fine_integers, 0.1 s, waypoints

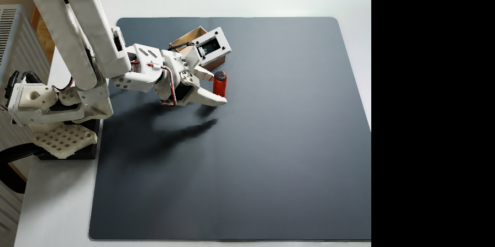R 193 53 33, 80 26 -55, -31 95 0, 37. Camera 149 -280 476, 0 52 -85, 100 -1 0
19252,5292,3297,-3348,21269,1868,3714

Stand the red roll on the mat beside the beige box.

18642,5235,4979,-3376,21388,1849,3820
